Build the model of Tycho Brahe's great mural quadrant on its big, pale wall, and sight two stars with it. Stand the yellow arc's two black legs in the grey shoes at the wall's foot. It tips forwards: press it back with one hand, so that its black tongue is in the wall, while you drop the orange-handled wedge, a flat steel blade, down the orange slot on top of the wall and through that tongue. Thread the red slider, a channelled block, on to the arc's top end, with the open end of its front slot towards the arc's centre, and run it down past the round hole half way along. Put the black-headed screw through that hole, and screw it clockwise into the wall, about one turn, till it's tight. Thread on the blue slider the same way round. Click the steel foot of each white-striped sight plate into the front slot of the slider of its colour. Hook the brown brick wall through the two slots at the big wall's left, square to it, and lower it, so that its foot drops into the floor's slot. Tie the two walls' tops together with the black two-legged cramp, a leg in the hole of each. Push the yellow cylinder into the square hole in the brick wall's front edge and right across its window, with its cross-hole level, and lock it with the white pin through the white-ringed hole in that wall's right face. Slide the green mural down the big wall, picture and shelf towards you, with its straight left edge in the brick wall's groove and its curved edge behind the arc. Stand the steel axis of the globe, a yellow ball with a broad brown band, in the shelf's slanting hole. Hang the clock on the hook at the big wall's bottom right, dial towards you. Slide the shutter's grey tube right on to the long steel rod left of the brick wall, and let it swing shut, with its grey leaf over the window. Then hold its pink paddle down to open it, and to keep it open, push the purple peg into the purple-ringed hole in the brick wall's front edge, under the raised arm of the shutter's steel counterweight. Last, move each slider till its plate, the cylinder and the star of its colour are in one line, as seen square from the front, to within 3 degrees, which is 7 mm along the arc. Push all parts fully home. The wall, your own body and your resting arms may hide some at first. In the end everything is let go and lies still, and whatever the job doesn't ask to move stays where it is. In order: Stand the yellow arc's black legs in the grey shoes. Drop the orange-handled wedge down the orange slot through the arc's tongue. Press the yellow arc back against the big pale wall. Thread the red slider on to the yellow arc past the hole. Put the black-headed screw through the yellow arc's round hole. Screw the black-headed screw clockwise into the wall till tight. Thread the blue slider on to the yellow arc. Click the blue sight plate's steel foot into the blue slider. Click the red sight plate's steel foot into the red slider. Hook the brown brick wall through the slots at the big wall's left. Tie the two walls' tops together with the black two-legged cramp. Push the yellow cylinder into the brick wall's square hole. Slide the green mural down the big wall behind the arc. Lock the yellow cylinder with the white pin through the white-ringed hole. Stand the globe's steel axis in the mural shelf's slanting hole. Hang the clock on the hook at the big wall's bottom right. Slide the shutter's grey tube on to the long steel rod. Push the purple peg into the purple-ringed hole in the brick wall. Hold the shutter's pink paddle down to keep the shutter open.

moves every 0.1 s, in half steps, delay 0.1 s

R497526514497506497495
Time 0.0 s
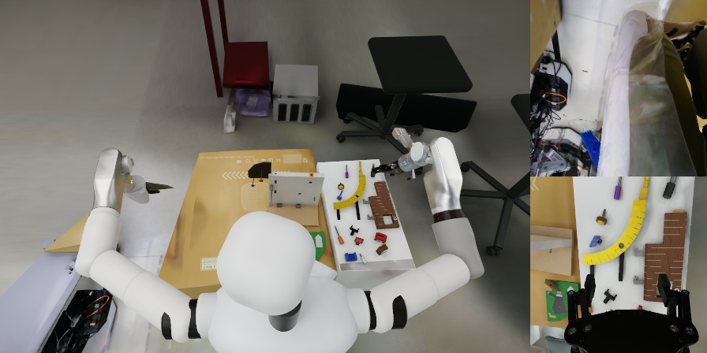C556 R608755426479591536598520506070e627714326 L371780407492600501597507524071e390705328

R495554527495510493495
R486566531493510492500
R488568530493512492494
R487568533493510494494e474500538
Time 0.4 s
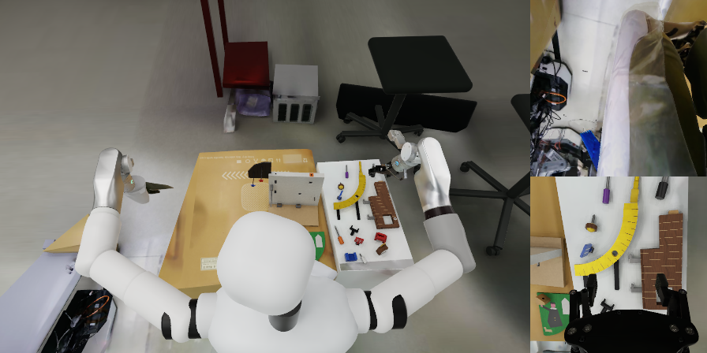C556 R608766432487593534599515497064e623716331 L371780407492600501597507524071e390705328

R487566533493510494500e472496540
R493562533493512492494
R489562532493512492494
R488558530493510494500
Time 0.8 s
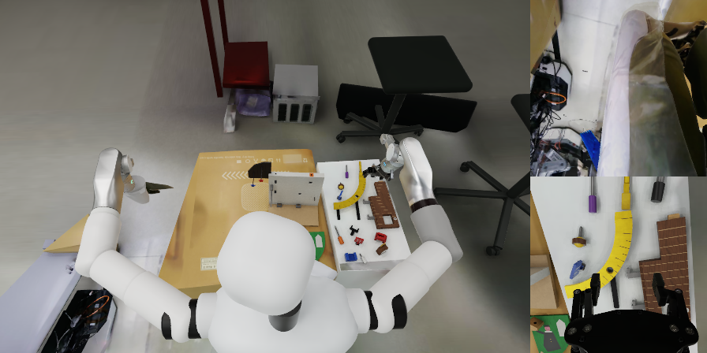C556 R607780438495595530599510487056e617718338 L371780407492600501597507524071e390705328

R488538519496506495500
R491530516497504497494
R494530517497504497495
R494528517497506497500e473494525
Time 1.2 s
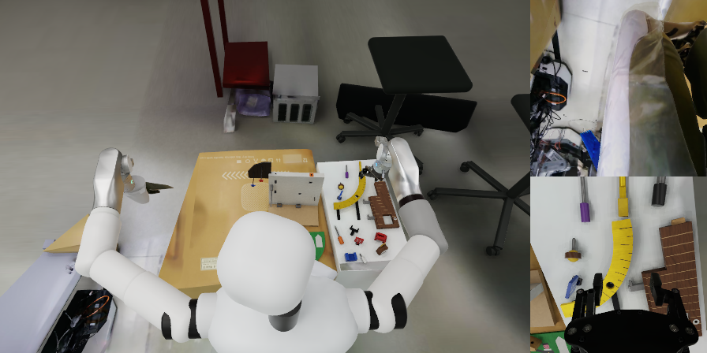C556 R606788442498596528598507483051e611719344 L371780407492600501597507524071e390705328

R493522515499504496500e478492521
R498516511499502496500
R496514508497502499500
R496512508499502498500
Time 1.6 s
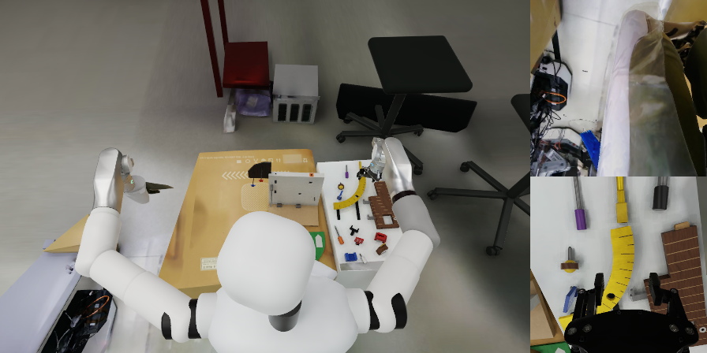C556 R605792444501596526598505480051e607719348 L371780407492600501597507524071e390705328

R496510508
R496510506499502498500
R498512505
R496510506497502499500
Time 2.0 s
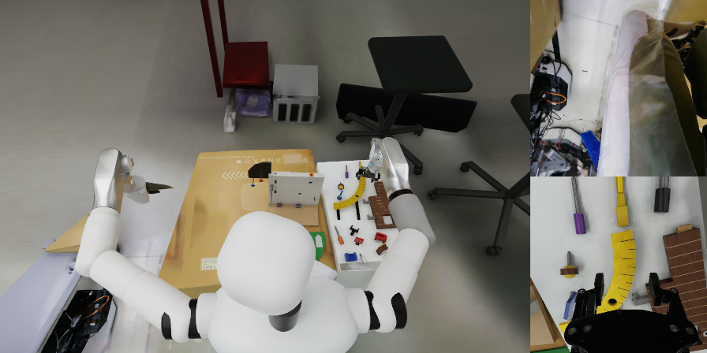C556 R605794445502596526598504479051e604719349 L371780407492600501597507524071e390705328

R499506503
R497500503
hold
hold
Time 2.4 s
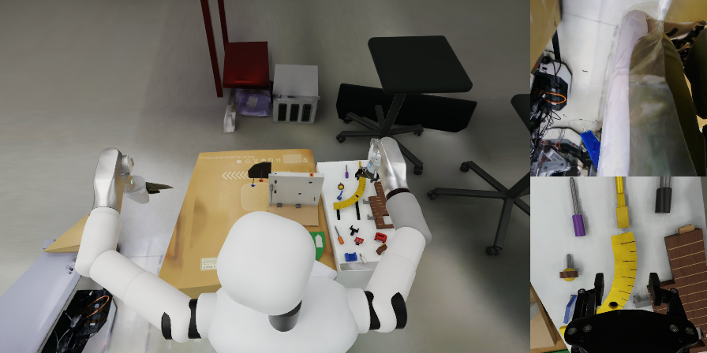C556 R605795446502597525597504478051e602720350 L371780407492600501597507524071e390705328

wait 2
R499518503
R501534504501500497500
R500536500
R499532498
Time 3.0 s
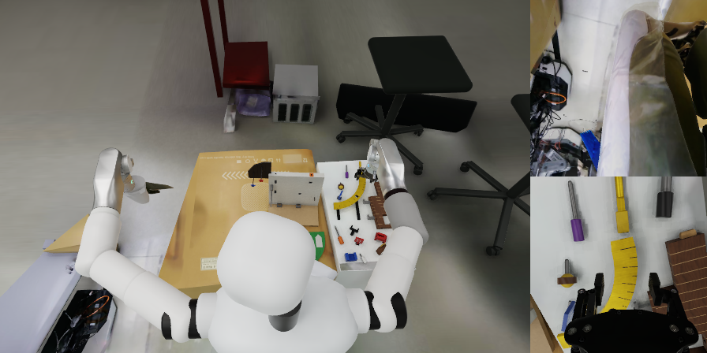C556 R605799447503596526598503478051e601721351 L371780407492600501597507524071e390705328

R500528500
R497526499
R497522499
R499516498
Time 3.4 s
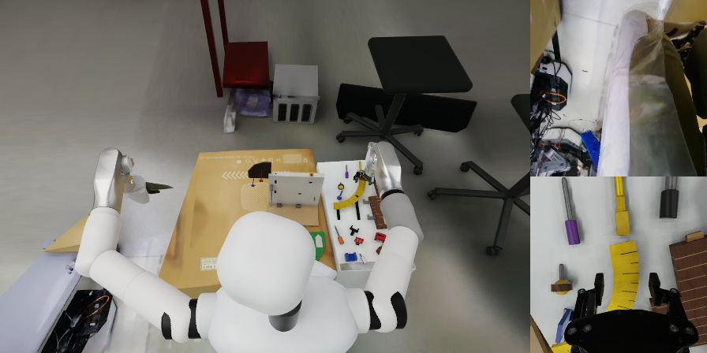C556 R605803447503596526598503478051e598722352 L371780407492600501597507524071e390705328

R499516498
R500516500
R499518498
R499516498
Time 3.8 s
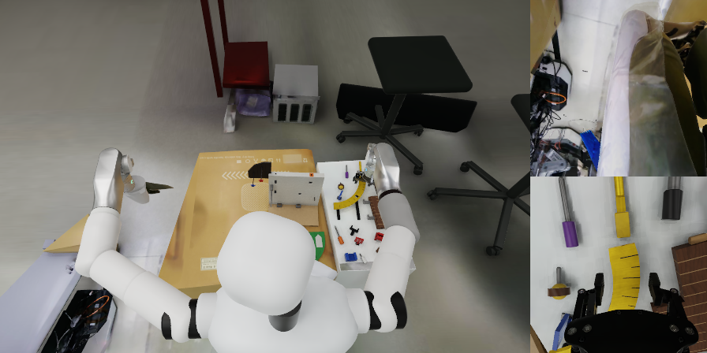C556 R605805448503596526598503478051e596723353 L371780407492600501597507524071e390705328

R499512498
R499508498
R499504498499500498460
R499504498499500498460
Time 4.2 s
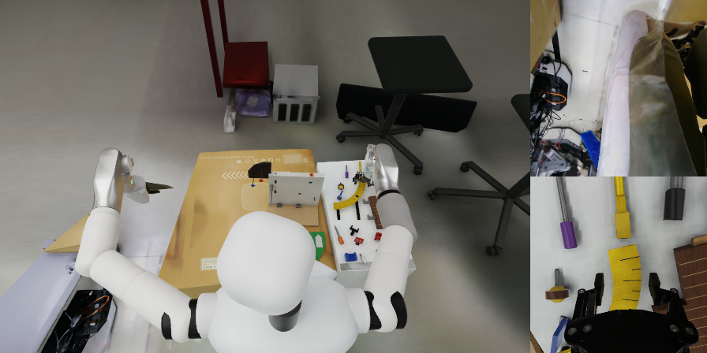C556 R605806448504597526597502478039e595723353 L371780407492600501597507524071e390705328

R497504499500500500461
R499504498500500500471
R499504498500500500471
R499504498500500500471
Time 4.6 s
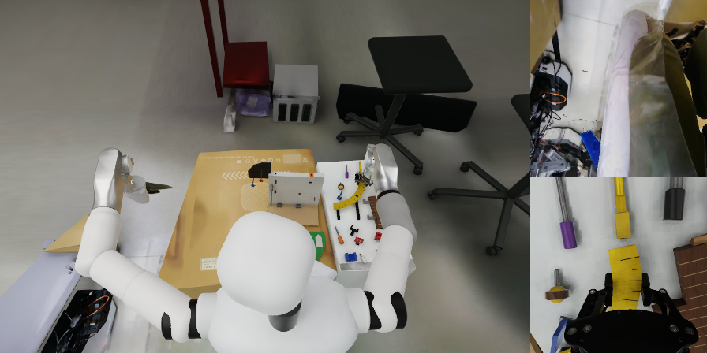C556 R604806448504596526598502478030e595723353 L371780407492600501597507524071e390705328

hold
R501504497
R501504497
R502504499
R502504499
R501504497
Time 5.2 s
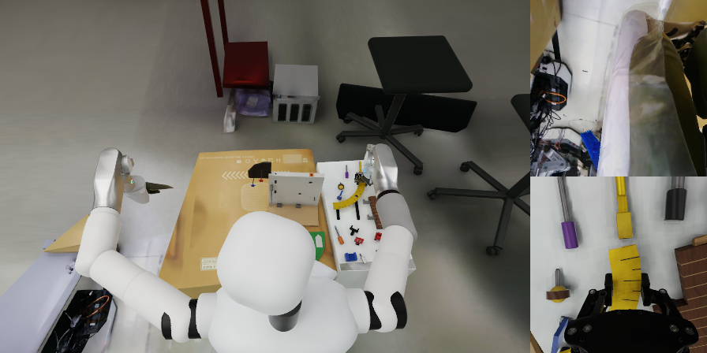C556 R604806448504596526598502478030e595723353 L371780407492600501597507524071e390705328

R501504497
R501504497
R503504497
R503504497
R503504497
R503504497
R503504497
R503504497
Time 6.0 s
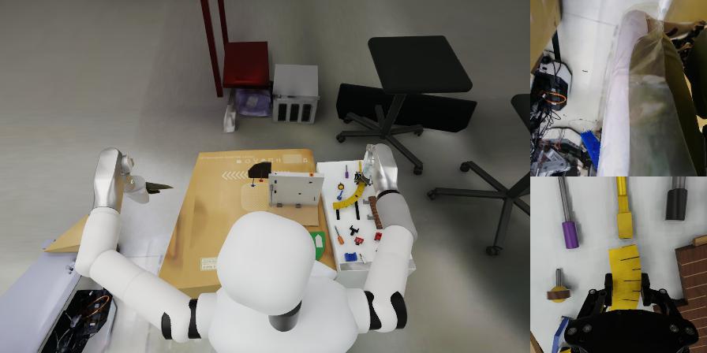C556 R604806448504596526598502478030e596723353 L371780407492600501597507524071e390705328

R502504499
R506480487504504500490
R508456476511506500490
R510436471515502501490
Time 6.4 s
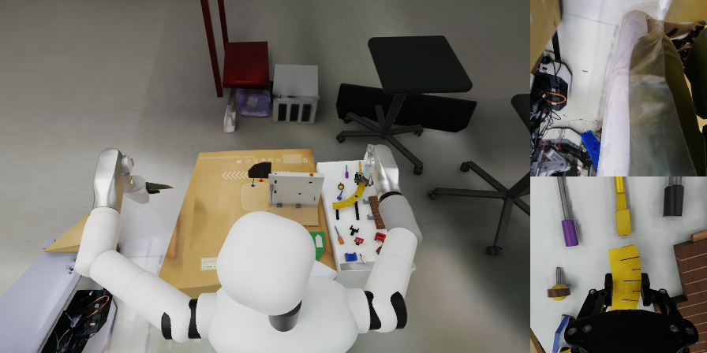C556 R604803445505596529597502476030e602723348 L371780407492600501597507524071e390705328

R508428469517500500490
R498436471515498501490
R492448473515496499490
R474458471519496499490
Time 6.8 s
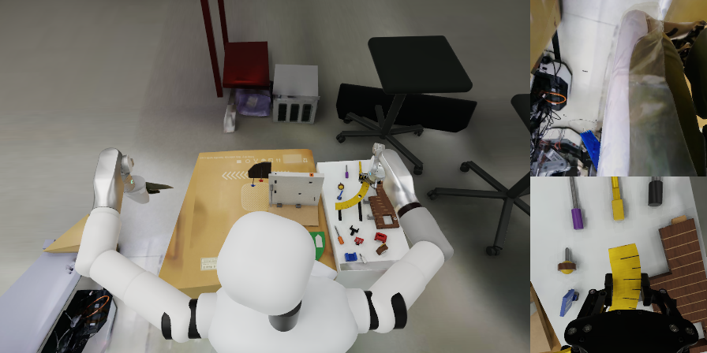C556 R604790440505592540597505477017e617722336 L371780407492600501597507524071e390705328

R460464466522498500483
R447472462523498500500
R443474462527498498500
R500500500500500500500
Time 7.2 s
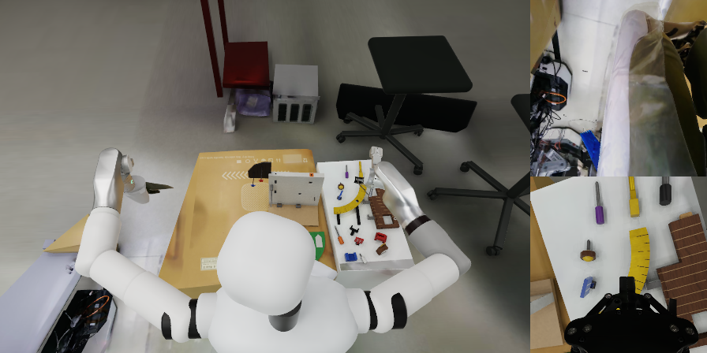C556 R595784433506583556597508478000e624722327 L371780407492600501597507524071e390705328

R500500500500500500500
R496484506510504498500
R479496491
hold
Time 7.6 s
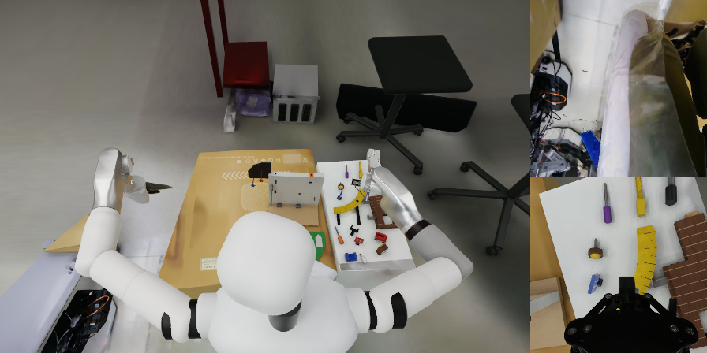C556 R595784433506583556597507478000e625722325 L371780407492600501597507524071e390705328

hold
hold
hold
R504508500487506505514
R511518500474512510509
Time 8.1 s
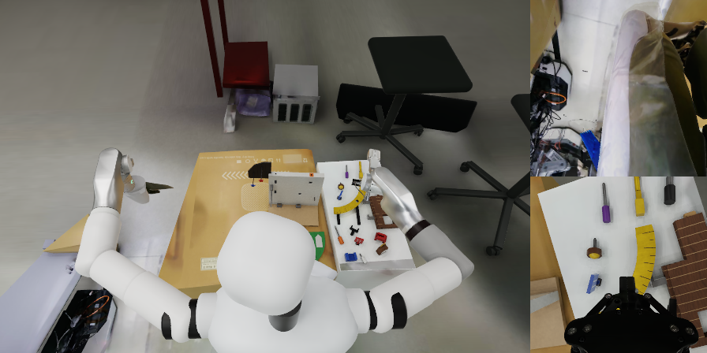C556 R595785432506585552597508476001e624722327 L371780407492600501597507524071e390705328

R511518507472514511515
R508518505472512511509
R508520504472512511515
R508518505472512511511
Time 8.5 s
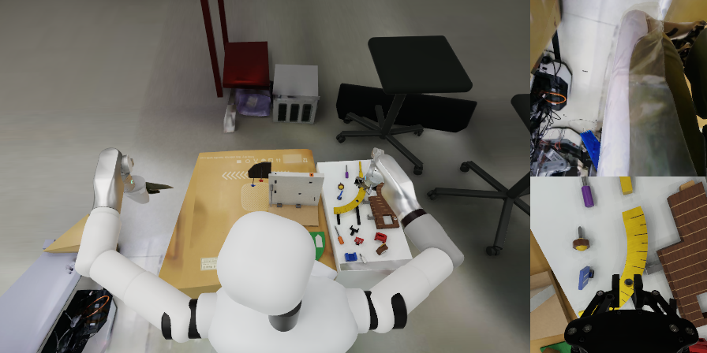C556 R599790432503595532593509465020e618721335 L371780407492600501597507524071e390705328

R507518506474512510515
R507514506478510508510
R504512505481508507506
R501504504491504504500
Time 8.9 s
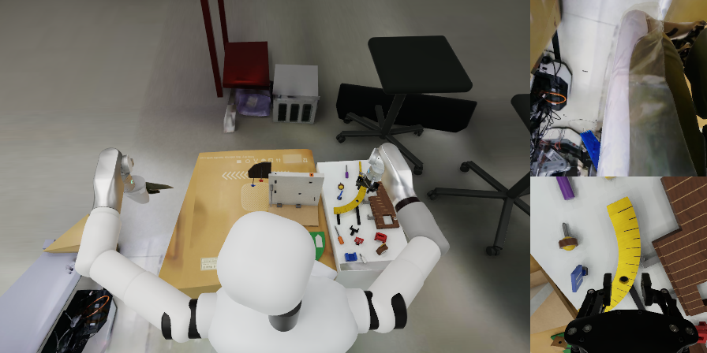C556 R601793432498599515590508457034e611720343 L371780407492600501597507524071e390705328

R500504504493502503510
R503506501489504504510e474478529
R503508503486506503506e464476535
R508504505487506500500
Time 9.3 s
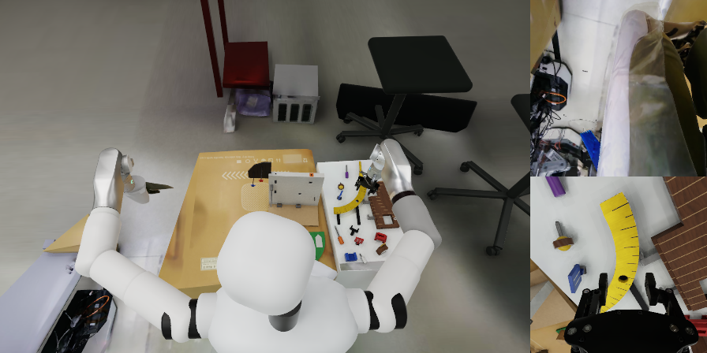C556 R602795432496600507588507453043e606718348 L371780407492600501597507524071e390705328

R500504504491504504500
R497500503
R497498503
hold
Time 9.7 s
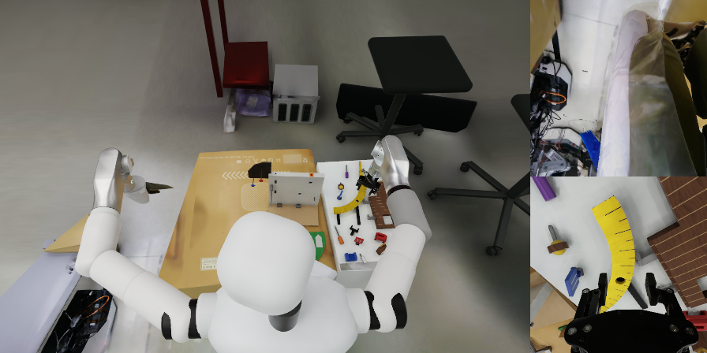C556 R602796432494600503587507451043e601717352 L371780407492600501597507524071e390705328

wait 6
R498520501
R498536501
R497536497497500499500
R495530498
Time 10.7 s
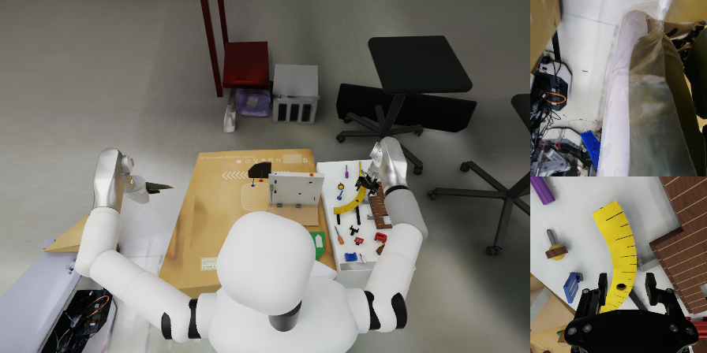C556 R602800432495600503587506451043e599718353 L371780407492600501597507524071e390705328

R496526500
R499526496
R499522496
R497516499
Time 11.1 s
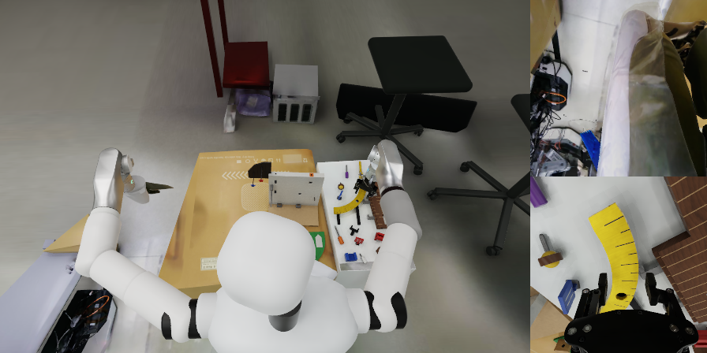C556 R601804432495600503587505452043e597720354 L371780407492600501597507524071e390705328

R497514499
R497514499
R497516497
R497516499
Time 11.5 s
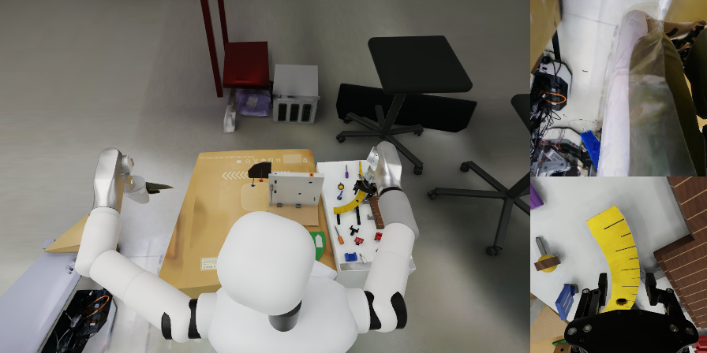C556 R601806432495600503587505452043e595720354 L371780407492600501597507524071e390705328

R497512499e493496505
R497506499
R506500500
R504500500499500498460
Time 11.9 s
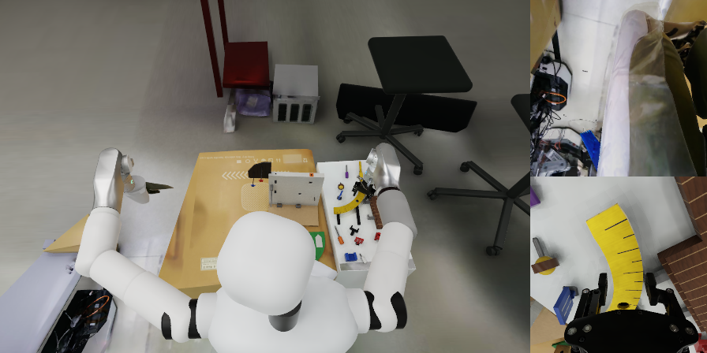C556 R601808432495600502587506452043e594720355 L371780407492600501597507524071e390705328

R502500499499500498460
R500500500499500498469
R500500500500500500471
R503500501502500499471
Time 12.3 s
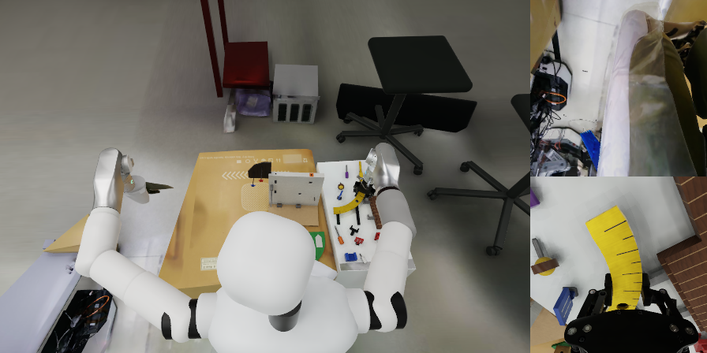C556 R601808432495600502587505451030e594720355 L371780407492600501597507524071e390705328

R502500499502500499471
R504500499
R504502499
hold
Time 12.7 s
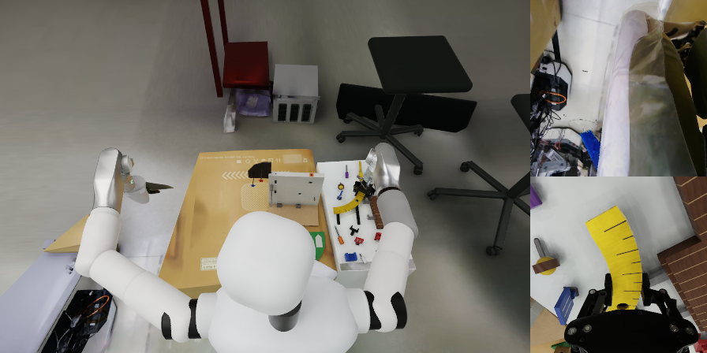C556 R601808432496600503587505452030e595720354 L371780407492600501597507524071e390705328

hold
hold
R508482493504504500490
R514462486508506499490
R524450478513504500490
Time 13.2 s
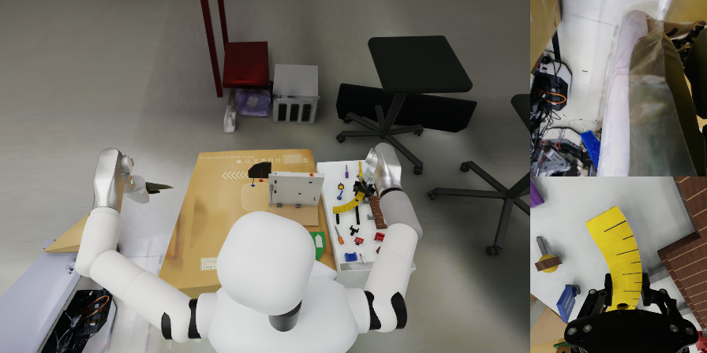C556 R601804431496600505586506450030e602719350 L371780407492600501597507524071e390705328

R521446475515502501490
R508450469517500500490
R497452465519498499490
R488466468517498500490
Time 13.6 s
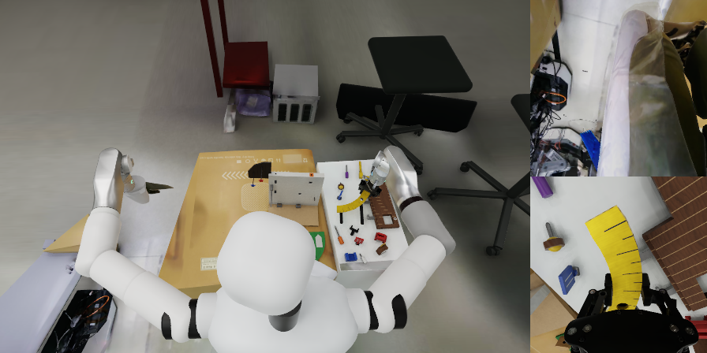C556 R601794426496598518586512451030e617716339 L371780407492600501597507524071e390705328

R486476475515498499490
R477482479516498498490
R467480480521498499490
R457480476525498499490
